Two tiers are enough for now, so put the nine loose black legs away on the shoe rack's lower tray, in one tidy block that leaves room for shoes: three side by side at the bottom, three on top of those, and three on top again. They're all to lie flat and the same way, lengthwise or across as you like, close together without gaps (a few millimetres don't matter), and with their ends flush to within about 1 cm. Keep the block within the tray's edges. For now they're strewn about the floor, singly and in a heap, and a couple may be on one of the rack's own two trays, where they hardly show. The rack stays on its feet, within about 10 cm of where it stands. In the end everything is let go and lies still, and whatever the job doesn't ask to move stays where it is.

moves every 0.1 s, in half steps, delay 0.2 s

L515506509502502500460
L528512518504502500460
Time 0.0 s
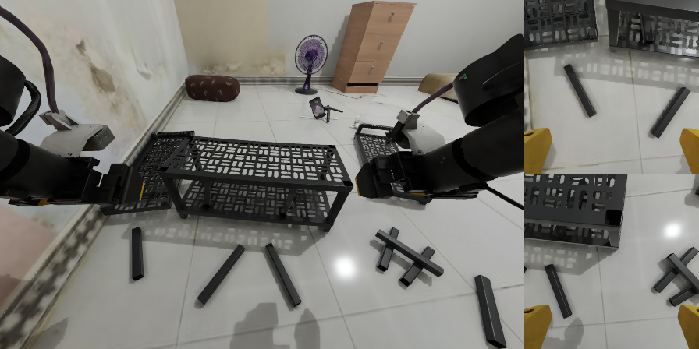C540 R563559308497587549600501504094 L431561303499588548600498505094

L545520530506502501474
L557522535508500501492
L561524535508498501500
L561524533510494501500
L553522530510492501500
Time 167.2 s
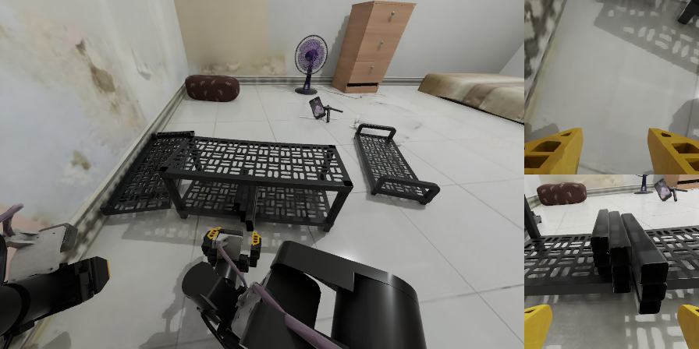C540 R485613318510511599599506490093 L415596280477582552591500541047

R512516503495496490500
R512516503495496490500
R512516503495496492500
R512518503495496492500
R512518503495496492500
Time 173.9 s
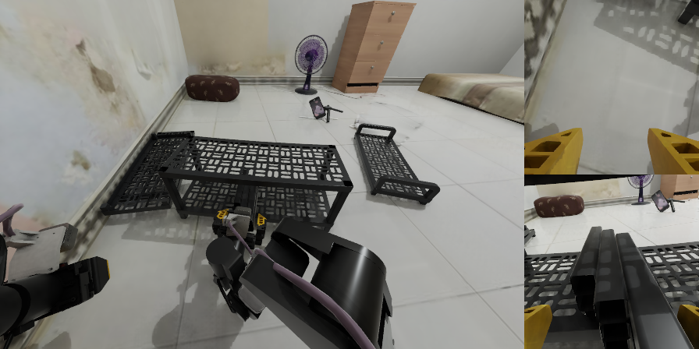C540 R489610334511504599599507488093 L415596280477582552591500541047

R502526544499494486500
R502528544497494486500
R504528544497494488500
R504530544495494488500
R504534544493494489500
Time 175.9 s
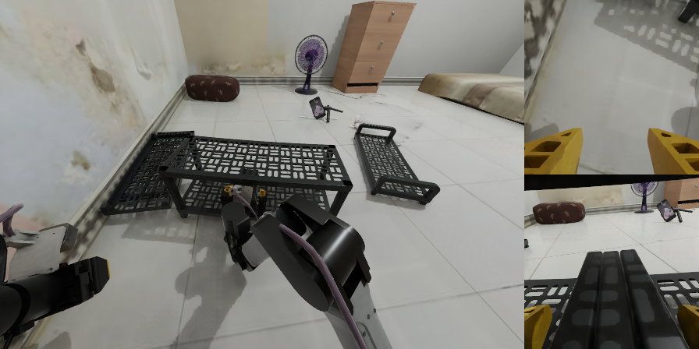C540 R490608358510500599599505490093 L415596280477582552591500541047

R505542514493496491500
R505542512493496491500
R507542511493496491500
R507542509493496491500
R507542509493498491500
R507542509493498491500
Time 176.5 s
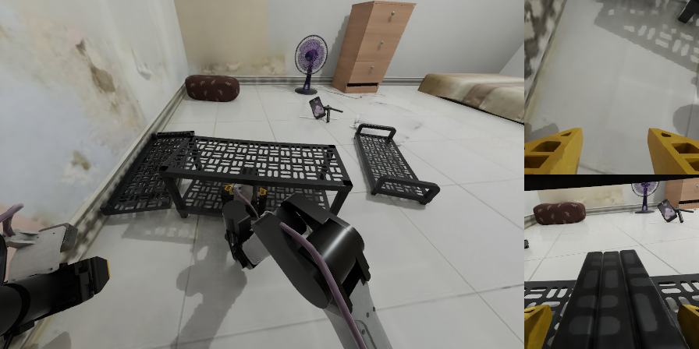C540 R490608359510500600599505490093 L415596280477582552591500541047

R507542509493498491500
R507542509493498491500
R507542509493498491500
R507542509493498491500
R507542507493498491500
R508540503491498493500
R508540501492498495500
R508540501494498495500
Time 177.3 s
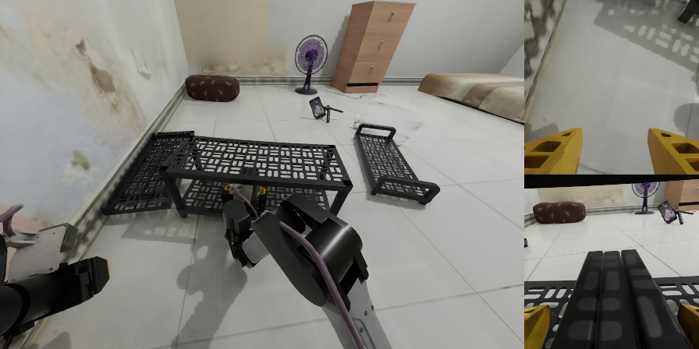C540 R490608359510500600599503490093 L415596280477582552591500541047

R510554501489496493500
R514566501487496491500
R516576501485496489500
R518584501483496489500
R518582499483496489500
R520582498483498489500
R514560499489500493500
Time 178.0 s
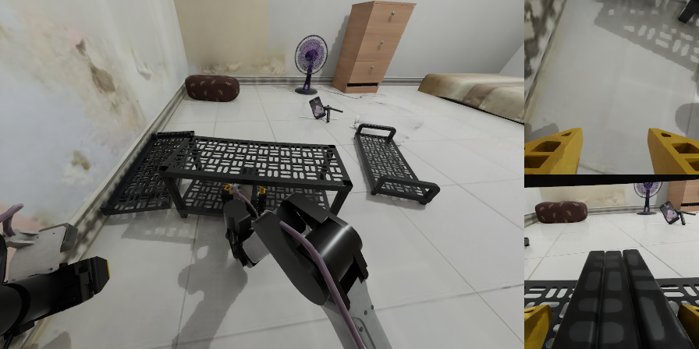C540 R489609360508500600600503492093 L415596280477582552591500541047

R510536497494502497500
R510538499492502497500
R510540499492502497500
R510540499492500497500
R510540499492500497500
R510540499492500497500
R510540499492502497500
R510540499492502497500
R510540499492502497500
R514552497490500495500
R516566497487500493500
R518574495485502493500
R522582494483502491500
R522582494483502491500
R522582494483502491500
R516558497487502493500
R510536497492502497500
R510538497492502497500
R510538499492500497500
R510538499492500497500
R510540497492500497500
R510540497492502497500
R510540499492502497500
R510540497492502497500
R510540497492500497500
R510540497492500497495
R510540497492500497495
R510540497492500497492
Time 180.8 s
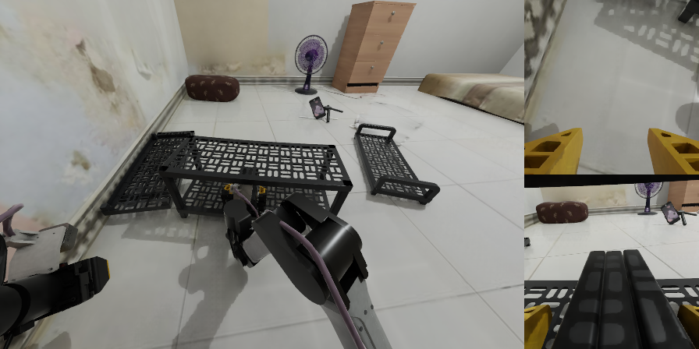C540 R489608360508500600600503492092 L415596280477582552591500541047

R508540497492500497492
R506538498492500497492
R504540496492498497492
R502540496492498497492
R500540494492498497492
